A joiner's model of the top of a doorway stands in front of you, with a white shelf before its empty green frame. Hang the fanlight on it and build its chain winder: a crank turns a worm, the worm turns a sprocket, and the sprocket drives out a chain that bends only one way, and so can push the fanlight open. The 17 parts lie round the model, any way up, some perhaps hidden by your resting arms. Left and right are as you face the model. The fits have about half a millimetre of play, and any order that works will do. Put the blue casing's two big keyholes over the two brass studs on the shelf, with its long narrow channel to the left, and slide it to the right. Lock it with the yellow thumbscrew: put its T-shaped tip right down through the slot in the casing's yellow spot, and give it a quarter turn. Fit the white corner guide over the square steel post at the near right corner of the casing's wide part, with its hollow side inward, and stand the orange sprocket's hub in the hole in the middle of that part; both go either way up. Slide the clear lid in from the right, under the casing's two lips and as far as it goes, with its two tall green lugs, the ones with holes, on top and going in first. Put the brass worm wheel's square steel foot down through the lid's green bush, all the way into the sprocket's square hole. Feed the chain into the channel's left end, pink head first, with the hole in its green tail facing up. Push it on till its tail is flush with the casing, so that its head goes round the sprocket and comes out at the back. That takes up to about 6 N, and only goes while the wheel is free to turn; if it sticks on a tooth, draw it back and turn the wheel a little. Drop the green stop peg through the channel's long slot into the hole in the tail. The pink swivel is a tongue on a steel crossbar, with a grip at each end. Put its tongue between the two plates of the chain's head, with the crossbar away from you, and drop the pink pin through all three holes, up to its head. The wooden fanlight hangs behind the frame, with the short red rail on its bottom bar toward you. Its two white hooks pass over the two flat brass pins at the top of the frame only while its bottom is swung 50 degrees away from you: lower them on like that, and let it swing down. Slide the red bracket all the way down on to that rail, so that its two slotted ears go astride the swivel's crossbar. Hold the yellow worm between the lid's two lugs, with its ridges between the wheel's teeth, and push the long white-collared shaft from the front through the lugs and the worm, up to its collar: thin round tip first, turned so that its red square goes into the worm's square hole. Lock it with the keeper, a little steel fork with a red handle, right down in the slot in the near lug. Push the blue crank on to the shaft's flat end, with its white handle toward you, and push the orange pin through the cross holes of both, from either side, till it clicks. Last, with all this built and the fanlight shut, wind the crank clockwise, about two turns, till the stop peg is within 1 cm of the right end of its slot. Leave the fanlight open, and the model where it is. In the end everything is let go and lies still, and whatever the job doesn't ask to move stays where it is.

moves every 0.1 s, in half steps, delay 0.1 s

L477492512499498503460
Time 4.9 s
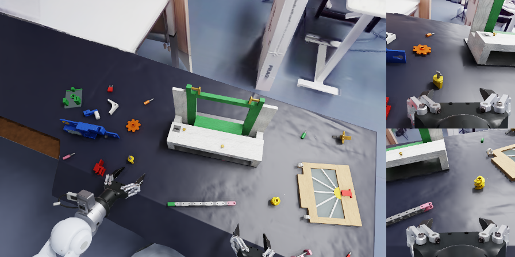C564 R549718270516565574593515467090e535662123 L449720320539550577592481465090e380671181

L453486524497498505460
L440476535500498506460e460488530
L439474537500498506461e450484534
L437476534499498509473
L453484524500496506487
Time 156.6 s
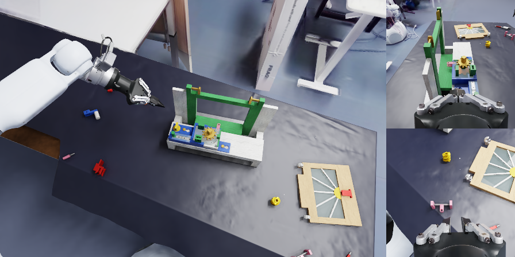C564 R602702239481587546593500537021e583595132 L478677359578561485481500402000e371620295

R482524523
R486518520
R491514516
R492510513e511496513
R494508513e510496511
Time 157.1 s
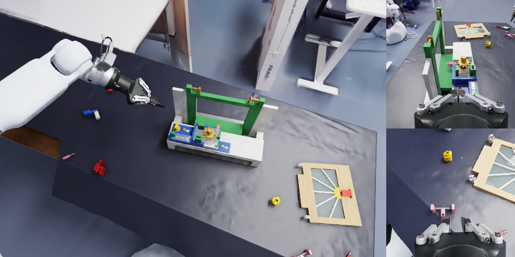C564 R598707243481587546593501537021e586596135 L478677359578561485481500402000e371620295

R496506512
R496506514 Le500488500
R493508511 Le500488500
R494506508
R500502506
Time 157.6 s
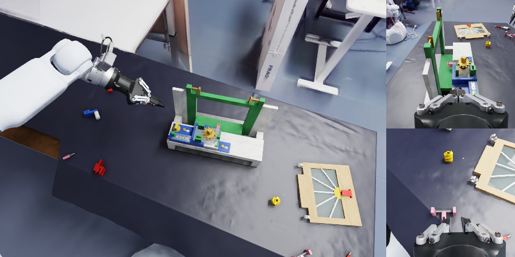C564 R596710245481587546593500537021e588596137 L478677359578561485481500402000e371619295

R501498504
R503498503
R503498503
R503498503
R503498503
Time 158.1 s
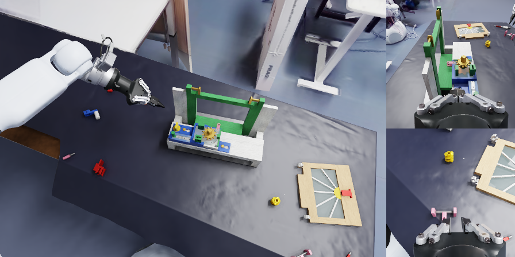C564 R596710245481587546593500537021e589597138 L478677359578561485481499402000e371619295

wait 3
R496518512
R492532522
R485536518
R490530514
R492524509
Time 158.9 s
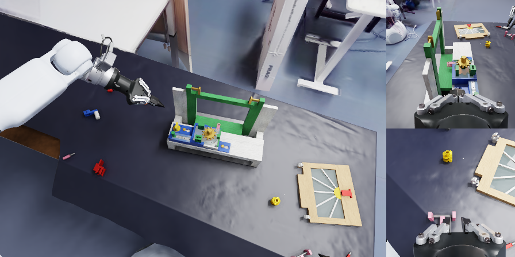C564 R595715249482587546593500537021e592599142 L478677359578561485481500402000e371619295

R494520506
R495516504
R495514504
R495516504
R495516504
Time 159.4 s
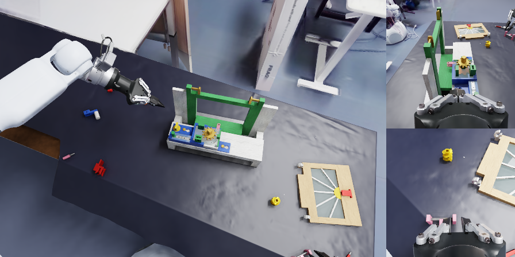C564 R594719251482587547593500537021e595601145 L478677359578561485481500402000e371619295

R495516504
R496512501
R496506499
hold
R497502499500500500479
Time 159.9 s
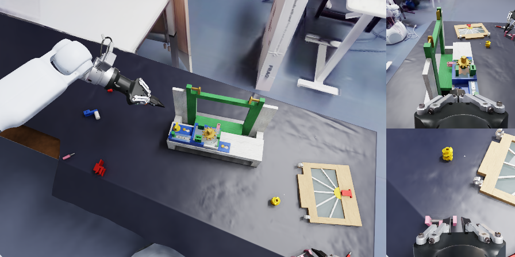C564 R594721252482587546593500537021e596602146 L478677359578561485481500402000e371619295

R499502498500500500479
R497502497498500501489
R497502497498500501495
R497502499500500500495
R497502499500500500495
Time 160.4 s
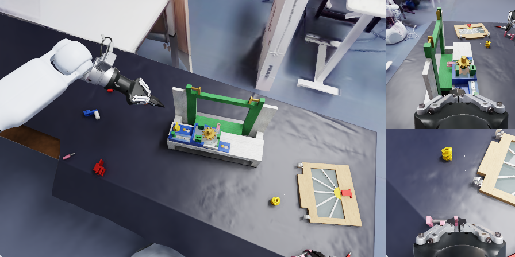C564 R594721252482587546593500537006e596602146 L478677359578561485481500402000e371619295

hold
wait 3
R501486497
R502468499
R496446525504504499495
R486434547508506499495
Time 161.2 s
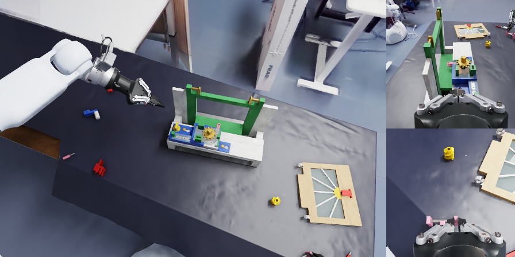C564 R593718251482587545593501536006e596601145 L478677359578561485481500402000e371619295

R459440586513512502495
R444450616515518501495
R425452629516516503494
R429452627518516502494e544528569
R431452627515518501494e548532585
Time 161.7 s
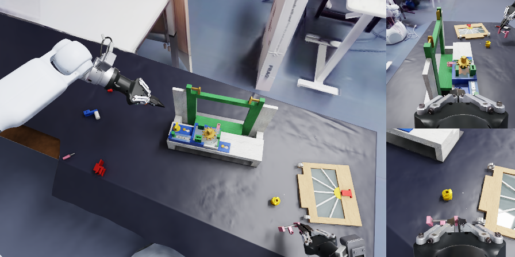C564 R582707275489582556598500521006e600607152 L478677359578561485481500402000e371619295

R429456621511518502494
R427454622508518504494
R433452626505518503494
R431448629504518501494
R436450629502520499494
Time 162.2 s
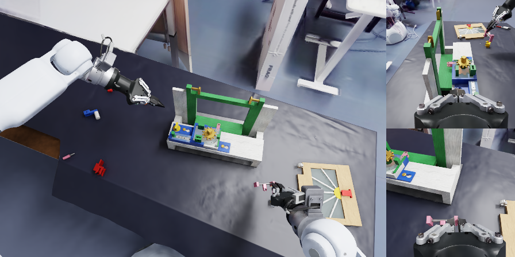C564 R564698306498579561600501502006e610618183 L478677359578561485481500402000e371619295

R436448629498520501494
R438448630494520502494
R441448632492522503494
R443448631492524501494
R445464626492522501494
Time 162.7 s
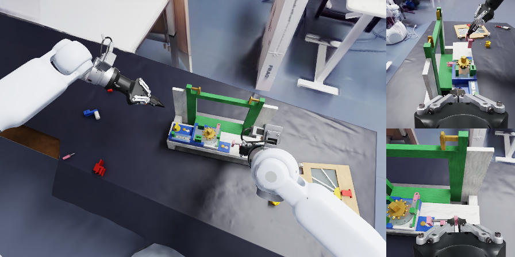C564 R547689336508584554599501483006e604626228 L478677359578561485481500402000e371619295

R449480623494520502494
R466530606496514501494
R475572595498508501494e435508570
R492580558e457508542
R503556533
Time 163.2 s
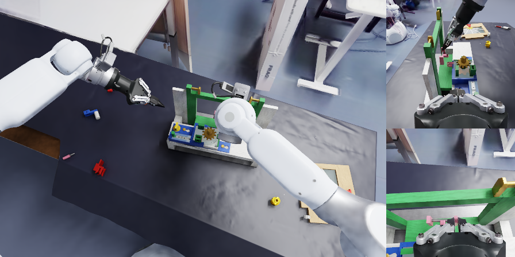C564 R534695363513587548596501473007e586627256 L478677359578561485481500402000e371619295

R506530519
R503522508
R502510506
R502508506
R501502504e501486502
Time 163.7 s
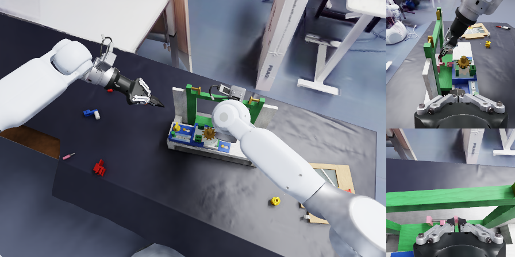C564 R535703366514587548596500472007e583629259 L478677359578561485481500402000e371619295

R503498503e503484501
R503492503
R501492504
R501494504
R501494504
R501494504
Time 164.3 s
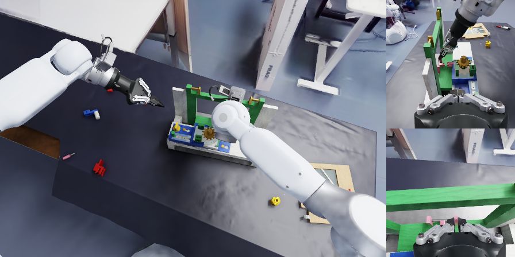C564 R535704366514587548596500472007e583628259 L478677359578561485481500402000e371619295

R501496504
hold
hold
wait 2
R496498501500494500494
R494496502501490502494
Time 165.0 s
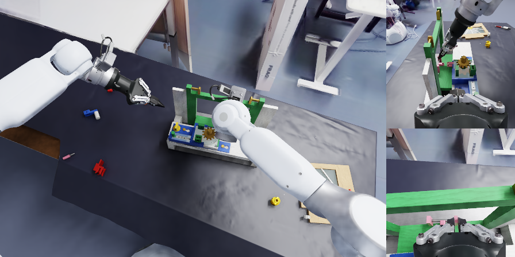C564 R535703366513587548596501472007e583627259 L478677359578561485481500402000e371619295

R500498494
R500500487
R497500491e504482501
R497502492e503478501
R504502494
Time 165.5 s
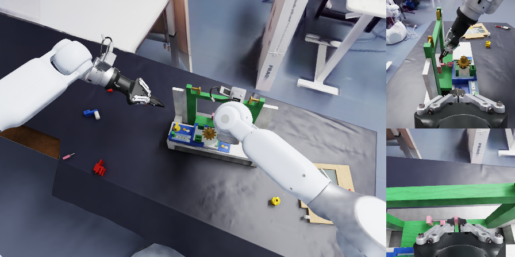C564 R533702365511587549597502475007e584626258 L478677359578561485481500402000e371619295

R503504495
R501502496
R501502496
R501502496
R501502497e501482502
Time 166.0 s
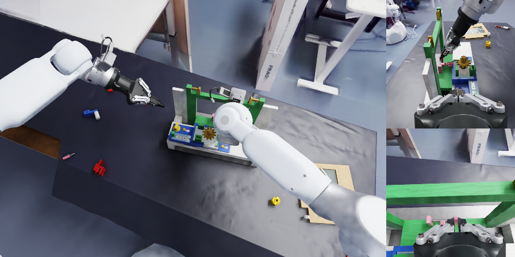C564 R533702364511586549597502476007e584624258 L478677359578561485481500402000e371619295

R501500496e499480504
hold
hold
R499502496
R498502494
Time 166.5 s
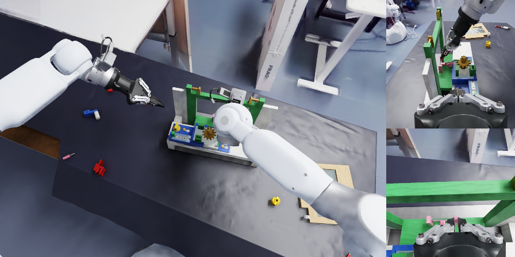C564 R534702364511586549597501475007e585621258 L478677359578561485481500402000e371619295

R497502491
R498500488e504488499
R498500488e502486499
R499500492
R499500496
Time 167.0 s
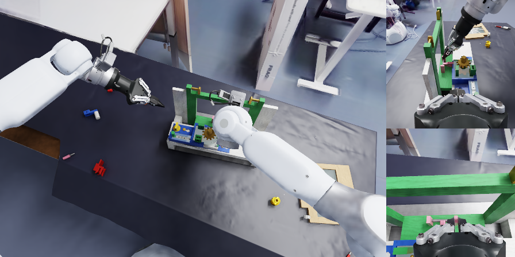C564 R533702362511587549597501475007e585620258 L478677359578561485481500402000e370619295

hold
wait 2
R499500498 L475508481499496498525
L451516462499492498525
L417530435499488496520
L404536414500486494505
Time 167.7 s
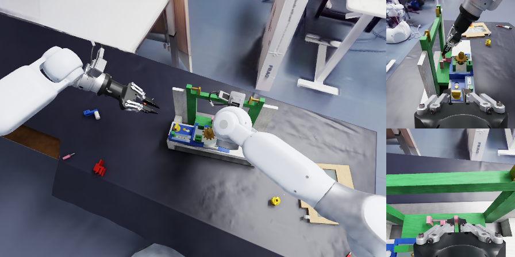C564 R533702361511587549597502476007e586620257 L471679355580559489486501401023e363618287

R502500499500500500514 L392542405499484496500
R502500499500500500507 L397540402499486496500
R498492494 L400538403499486496500
R497486491 L397542406499484496500
R494466483 L395540409498484494500
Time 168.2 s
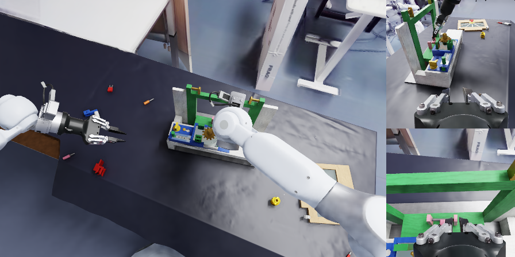C564 R533702361511587549597501475013e587619256 L443688334583556502501503400025e344612257

R494452475 L393542409496484495500
R501452477505478503500 L392544424498482494500e492438427
R511464477509458503500 L392546437498482494500e500440451
R532476475510450505500 L385554459497480497500
R528482471510440505500 L381556479499476496500
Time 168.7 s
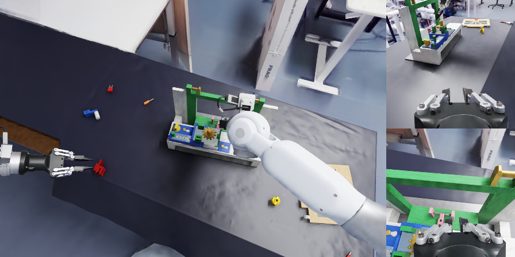C564 R534692355499584554600504496013e595615247 L417697316585550515516503401025e340601237

R539484472512440504500e550468416 L375560500499474496500
R539486472510442505500e534460432 L374564515498474494500
R543486471509440503500 L374568532498474494500
R548484473509438503500 L372572541499472496500
R548484473511436502500 L388564538499476498500
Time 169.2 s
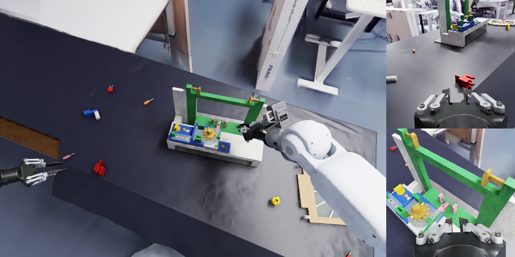C564 R540687348464577552586506551013e605609229 L387711320583543536539501408025e340603241

R552484474511434502500e499476498 L407550536499480496500
R552488480509448503500e493486511 L433534533501486496500
R545490489509462501500 L448526528501490497500
R525494494504472501500 L472514516
R518498498503482501500 L492504507e497522473
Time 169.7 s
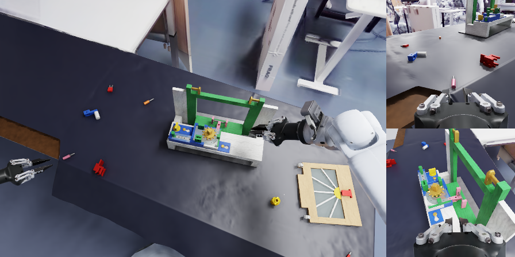C564 R548682341439571535551501586013e605605229 L369720327579540547552499414025e340617244

R510502499502492499500 Le497516472
R508506497 L498494507
R501504497 L499496504
hold
hold
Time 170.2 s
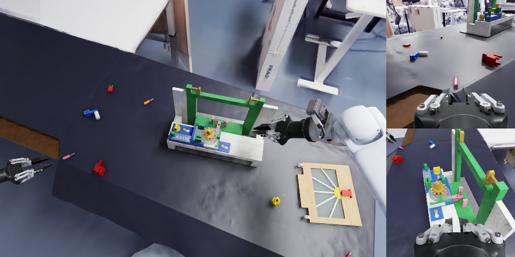C564 R550682341437571532546500589013e604605231 L369721327579540547552499414025e340619242

hold
hold
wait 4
L519510513500502500500
L534518520500504500500
L537516521500506500500
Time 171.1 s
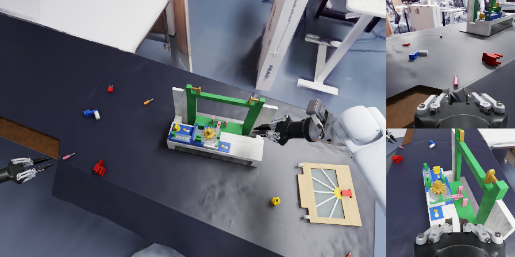C564 R550682341437571532546500589013e604605231 L370722328579541546551499414025e340621242

L531514517e502546474
L522512516e502552463
L520500521
L517496520504502499500
L516502509e504534482
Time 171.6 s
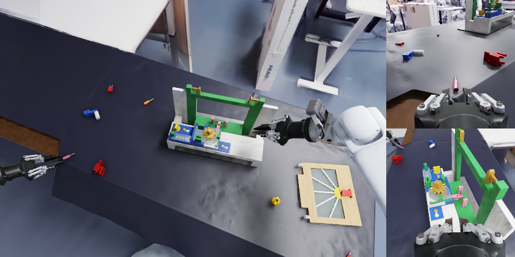C564 R550682341437571532546500589013e604605231 L377725332580541544549499413025e341629239

L513508506e505540471
L513500513
L515500512
L511502507e506524485
L507504502e506522485
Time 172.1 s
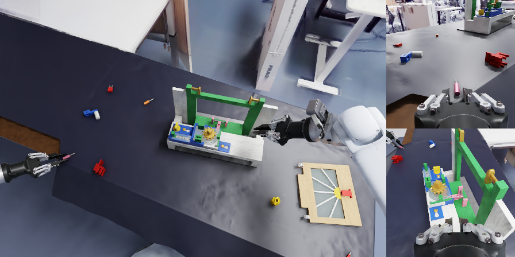C564 R550682341437571532546500589013e604605231 L380727334580541544548500412025e342635236

hold
L502502499500500500475
L501502497500500500475
L501502497500500500486
L500500500500500500492
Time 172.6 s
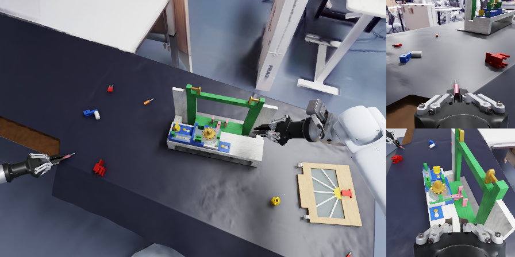C564 R550682341437571532546500589013e604605231 L380727334580540544548500412010e342637234

L500500500500500500492
L500500500500500500492
L500500500
L500500500
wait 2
L500484500
L500468500
L516450505506506504492
L534440507511514509492e492470482
L577444510522530520492e495476491
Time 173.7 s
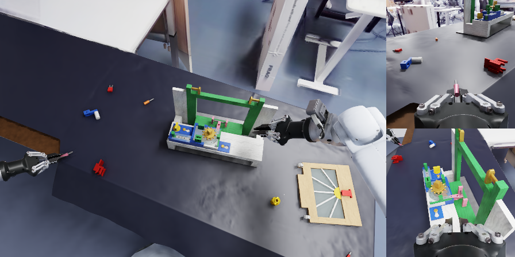C564 R550682341437571532546500589013e604605231 L382721334580542543546503411010e341631234

L605448517532540527492
L626446517535546528492
L623448515534546531492
L623450514534548531492
L624448517536548530492
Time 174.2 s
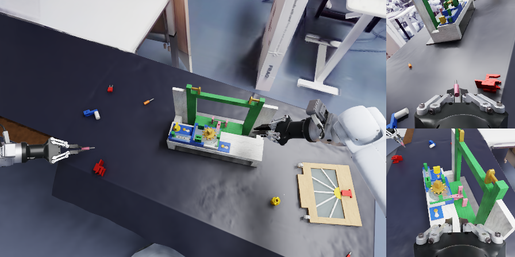C564 R550682341437571532546500589013e604605231 L407711337579555526506535406010e340624238

L624450517536546530492
L625448515535546528492
L623448514534548531492e521440588
L621450514534548533492
L625454513534548531492
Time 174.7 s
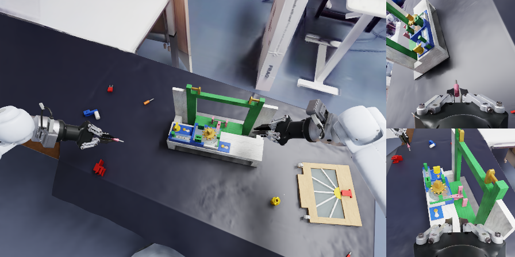C564 R550682341437571532546500589013e604605231 L436700341568572514456555429010e344612256

L620456510534546531492
L619454515534546531492
L621452514534546531492
L620452517536546532492e589446595
L619452515536548532492e599454587
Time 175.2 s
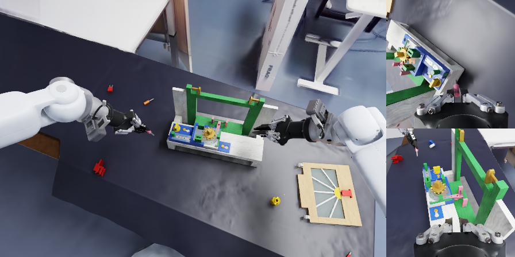C564 R550682341437571532546500589013e604605231 L465690346549586513418551473010e361594282

L623454514534546531492
L618454517534546531492
L617454522534546531492
L618452524534544533492
L617458522534542531492e634472539
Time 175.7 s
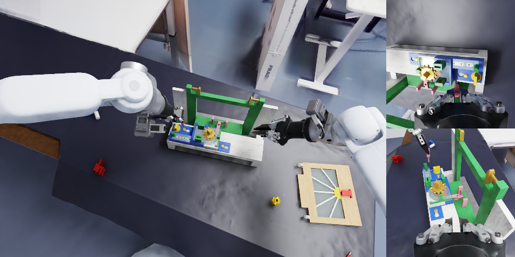C564 R550682341437571532546500589013e604605231 L495681350529593523406524524010e392581301

L615464522532540527492e626486529
L603514524520526516492
L592552528511516509492
L562576528504506505492
L544576523
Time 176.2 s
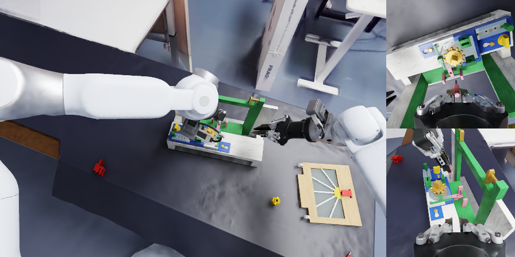C564 R550682341437571532546500589013e604605231 L521683355520591535414500550010e421580309

L520552516
L506528506e503534509
L502510506e492526509
L503506501
L503498503
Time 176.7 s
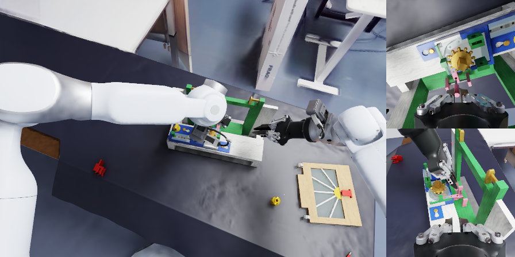C564 R550682341437571532546500589013e604605231 L525694357519592535414499550010e428589312

L501496504
L501496504
L503496503
L503496503
L501496502
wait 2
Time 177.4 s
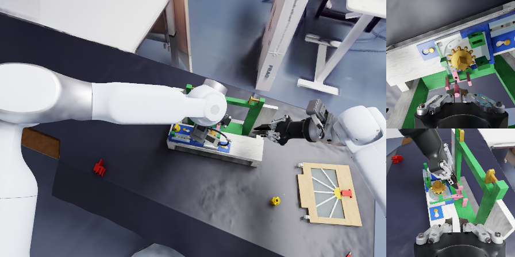C564 R550683341437571532546500589013e604605231 L525693358520591535413499550010e428589312

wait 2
L501506502
L501512502
L500512500
L500510500
L501508502
L500508500
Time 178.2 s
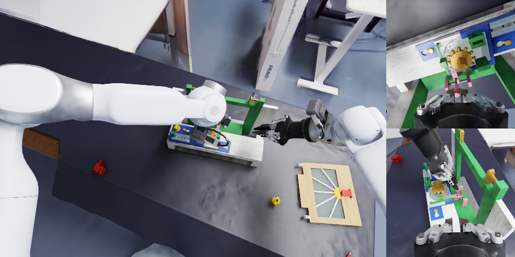C564 R550683341437571532546500589013e604605231 L525695358520591536413499550010e428590312

L500506500e497516503
L500506500e497516503
L500506500
L500506500
L500508500
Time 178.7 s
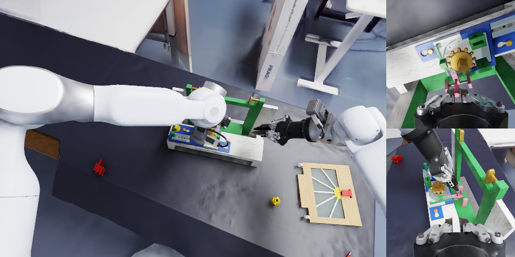C564 R550683341437571532546500589013e604605231 L525696358520591536413499550010e427592312

L500510500
L501510502
L500512500
L500512500
L500512500e499518504
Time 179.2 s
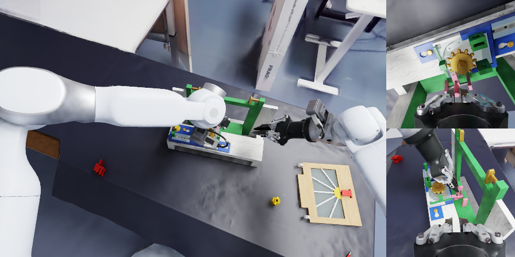C564 R550683341437571532546500589013e604605231 L525698358520591536413499550010e427594313

L500512500e497520505
L500512500
L500510500
L500510500
L500508500
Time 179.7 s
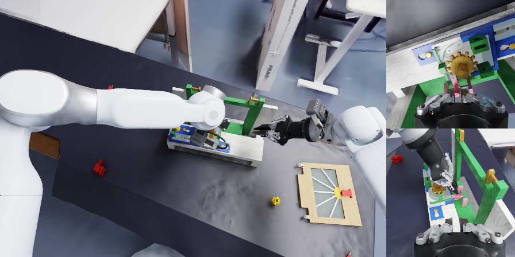C564 R550683341437571532546500589013e604605231 L525700358520591536414499550010e427596313

L500506500
L500504500
hold
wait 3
R525508487495508497535 L500502500498500501514
R551516475490518495535 L500500500498500501507
